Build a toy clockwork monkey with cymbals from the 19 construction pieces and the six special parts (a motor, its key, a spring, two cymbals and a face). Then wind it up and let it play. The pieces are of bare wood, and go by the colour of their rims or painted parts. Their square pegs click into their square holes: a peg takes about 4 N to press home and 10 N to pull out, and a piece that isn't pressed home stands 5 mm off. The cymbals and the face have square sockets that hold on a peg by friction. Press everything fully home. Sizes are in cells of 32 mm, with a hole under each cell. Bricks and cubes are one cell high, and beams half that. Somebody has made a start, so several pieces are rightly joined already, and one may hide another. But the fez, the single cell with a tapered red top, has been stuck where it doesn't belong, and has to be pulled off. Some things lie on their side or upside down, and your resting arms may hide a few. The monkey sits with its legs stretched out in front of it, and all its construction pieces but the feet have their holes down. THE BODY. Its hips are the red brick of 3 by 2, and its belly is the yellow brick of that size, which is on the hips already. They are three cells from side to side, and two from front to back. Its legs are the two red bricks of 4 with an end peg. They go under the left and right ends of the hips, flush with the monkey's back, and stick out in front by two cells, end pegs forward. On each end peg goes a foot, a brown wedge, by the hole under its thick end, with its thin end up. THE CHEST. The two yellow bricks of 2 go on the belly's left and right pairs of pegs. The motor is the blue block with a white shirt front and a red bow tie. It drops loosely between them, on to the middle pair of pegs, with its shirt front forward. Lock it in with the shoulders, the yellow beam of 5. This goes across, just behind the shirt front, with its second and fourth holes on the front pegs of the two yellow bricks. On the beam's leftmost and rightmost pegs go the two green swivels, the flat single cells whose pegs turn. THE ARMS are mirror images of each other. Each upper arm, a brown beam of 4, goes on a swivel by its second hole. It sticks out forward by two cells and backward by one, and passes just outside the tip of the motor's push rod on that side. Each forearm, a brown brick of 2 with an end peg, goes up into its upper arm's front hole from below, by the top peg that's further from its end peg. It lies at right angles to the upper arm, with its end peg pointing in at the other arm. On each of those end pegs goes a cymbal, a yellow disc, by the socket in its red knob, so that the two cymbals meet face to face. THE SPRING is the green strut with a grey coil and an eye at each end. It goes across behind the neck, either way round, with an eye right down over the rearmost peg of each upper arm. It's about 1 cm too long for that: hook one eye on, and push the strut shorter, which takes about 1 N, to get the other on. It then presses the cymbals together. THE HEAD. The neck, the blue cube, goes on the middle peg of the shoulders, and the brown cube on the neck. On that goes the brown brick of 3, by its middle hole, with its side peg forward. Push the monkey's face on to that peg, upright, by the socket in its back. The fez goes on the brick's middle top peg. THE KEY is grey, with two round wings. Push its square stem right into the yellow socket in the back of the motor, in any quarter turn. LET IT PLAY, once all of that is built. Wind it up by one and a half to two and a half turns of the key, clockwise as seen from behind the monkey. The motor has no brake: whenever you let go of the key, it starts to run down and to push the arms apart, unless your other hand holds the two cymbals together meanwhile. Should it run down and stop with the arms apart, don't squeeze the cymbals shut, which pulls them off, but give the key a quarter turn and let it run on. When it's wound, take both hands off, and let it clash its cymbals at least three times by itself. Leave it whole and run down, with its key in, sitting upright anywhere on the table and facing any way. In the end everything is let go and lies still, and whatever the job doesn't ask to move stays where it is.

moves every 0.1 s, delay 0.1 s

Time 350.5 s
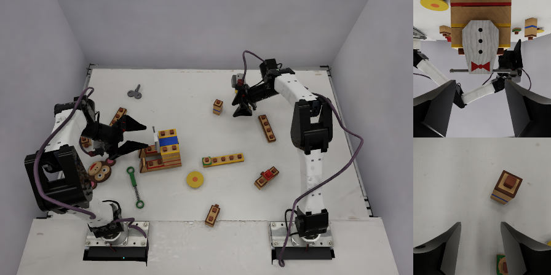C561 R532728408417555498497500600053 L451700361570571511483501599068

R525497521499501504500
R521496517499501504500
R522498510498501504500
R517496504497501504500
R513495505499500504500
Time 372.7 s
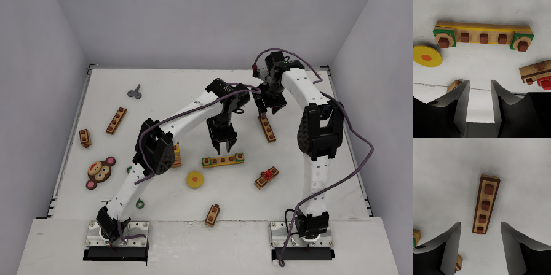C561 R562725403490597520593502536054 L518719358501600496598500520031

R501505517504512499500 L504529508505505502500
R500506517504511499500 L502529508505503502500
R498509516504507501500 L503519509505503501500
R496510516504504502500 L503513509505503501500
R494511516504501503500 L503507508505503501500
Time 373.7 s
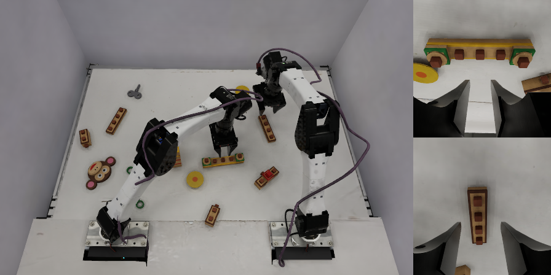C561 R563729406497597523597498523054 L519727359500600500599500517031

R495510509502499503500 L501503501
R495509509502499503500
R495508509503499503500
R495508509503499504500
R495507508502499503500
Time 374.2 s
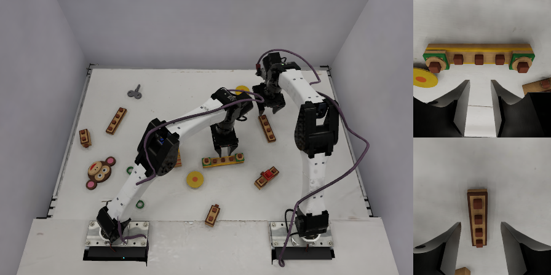C561 R563730408497597524597497523054 L519728360499600501599501516031

R496506505501499503500
R498504502
hold
R500498500
R501498499
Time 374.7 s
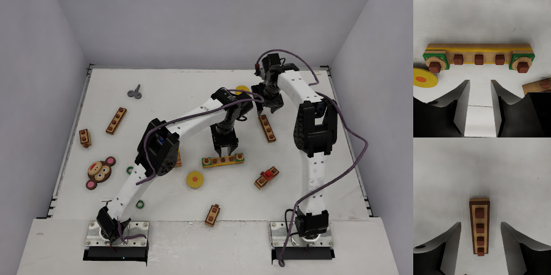C561 R562732409495597525597499524054 L519728360499600501599501516031

R501498498
R501498498
R501498499
R501497499
R501496500
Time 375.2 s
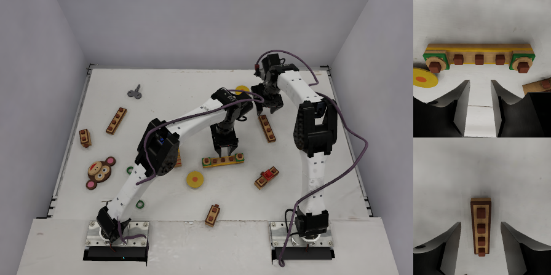C561 R562732409494597525597500524054 L519728359499600501599501516031

R500496500
R500496500
R499504504502499500500 L502507504502501499495
R499511509503499500500 L504515509503501497495
R499519509503499500500 L504521509503501498500
R499525509 L504523509503501497500
R499527506501500500500 L503519508502501498500
R500527504499500500500 L501518506
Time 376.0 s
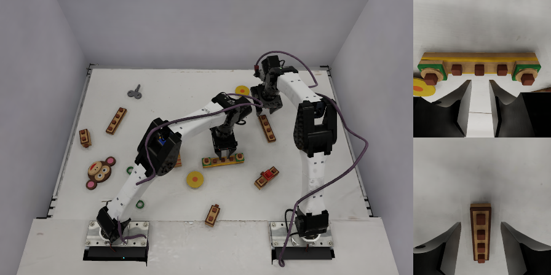C561 R561735410494596527597499524054 L519735359499600501599501516026

R500524502 L500512505501501499500
R500522501498500499500 L499512504500501500500
R500518500498500499488 L498509504
R500514501499500499488 L499506504
R501512501499500499491 L499506504
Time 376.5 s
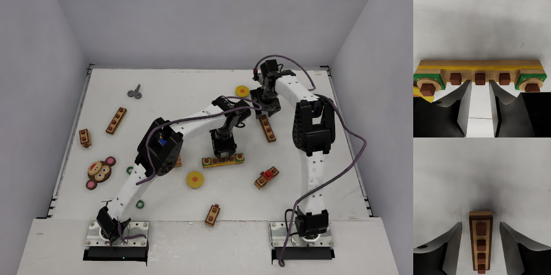C561 R561740410494597525597500524042 L519738359499600501599501515026

R501510502 L499506504
R501510501 L499506504
R501510501 L499506504
R501509501 L499506503
R501507501 L499506502
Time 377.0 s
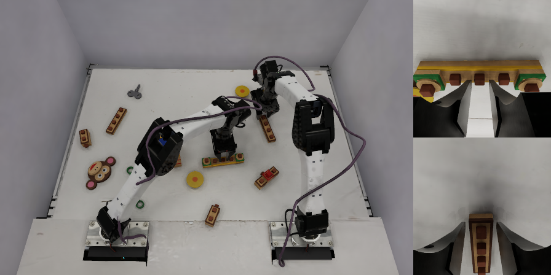C561 R561741410494597525597500524042 L519738359499600501599501515026

R501503501500500500460 L499505502500500501475
R500500501501500500460 L499503501500499501475
R500498501501500500470 L499501501500499500485
R499498501501500500469 L499501501500499500488
R500498501501500500469 L499501501500499500488
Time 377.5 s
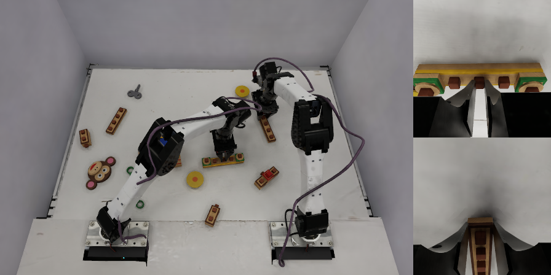C561 R561743410494597524597500524032 L519739360499600501599501514014

L499501501500499500488
R500490501 L499493501
R500482501 L499485500
R500470500 L499473500
R500459500 L499461500
R500460501 L500464500
R500465502 L499475497
R500472499 L496486494
R500475498 L496489494
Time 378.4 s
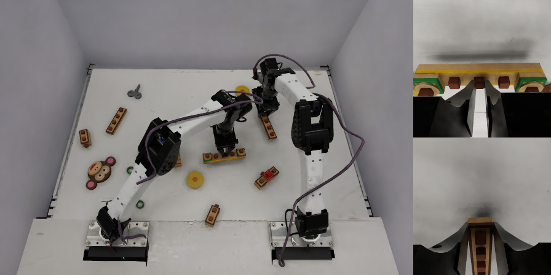C561 R562739410495597523597500524032 L519732361499600501599500515014

R500475500 L498489496
R500475502 L499489497
R500476503503500501490 L500489498
R499480503503500501490 L502490499
R499489502 L503491501
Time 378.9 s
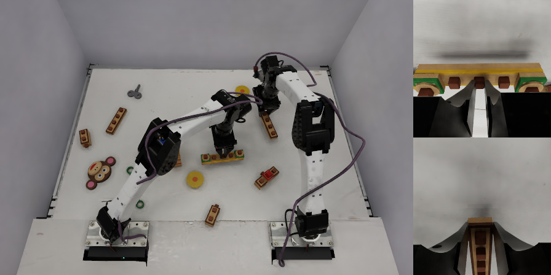C561 R561733410494597525597500524032 L518731360498600500599502515014

L502493501
R500506498 L502494501
R501507498 L501495501
R500507499 L501495501
R500507499 L501496501
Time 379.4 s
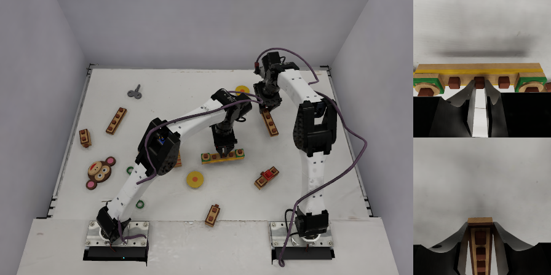C561 R561731410494596526597499524032 L518730360498600500599502515014

R500507499 L501496501
R500507500 L501496501
R500506499 L501496501
R500506499 L501498501
R500506500
R500506499
R500506499
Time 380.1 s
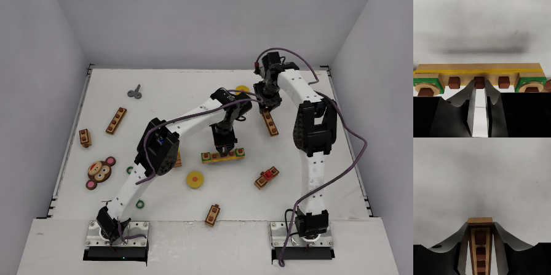C561 R561731410494596526597499524032 L518729360499600501599501515014

R500506500
R500505500
R500504500
hold
hold
hold
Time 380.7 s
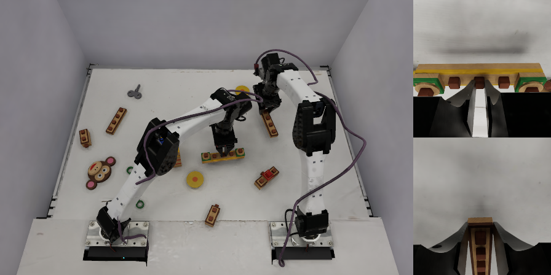C561 R561733410494597525597500524032 L518729360499600501599501515014

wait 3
L498491500500502500490
L496482500501504500490
L491468500502508499490
L485457499502512499490
L481454497502514499490
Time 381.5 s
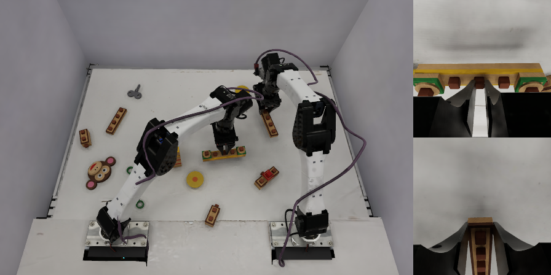C561 R561733410494597525597500524032 L519724360501600502599499512014

L476451498503517499490
L472453498503520500490
L472461497503520501490
L470462496503521501490
L468463495504523501490
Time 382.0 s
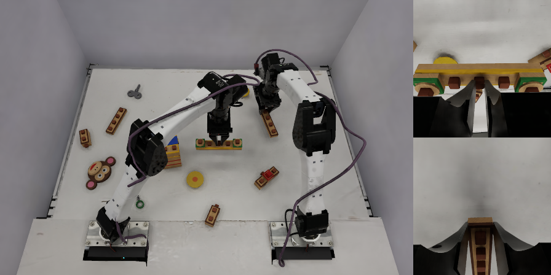C561 R561733410494597525597500524032 L512707361506599508600494494014

L472470496503520501490
L470471495504522501490
L468472494504524502490
L473482494502520503490
L470481493503521503490
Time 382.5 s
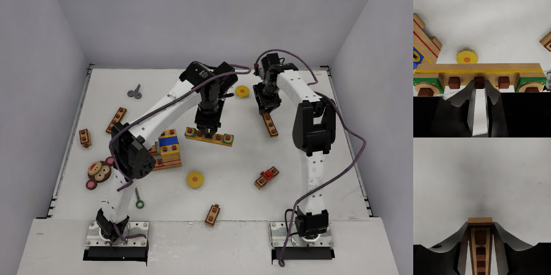C561 R561733410494597525597500524032 L503693361512598514596493471014

L467482492504523504490
L463481491505526504490
L462478492507528504490
L464487496505529506490
L467499499502530508490
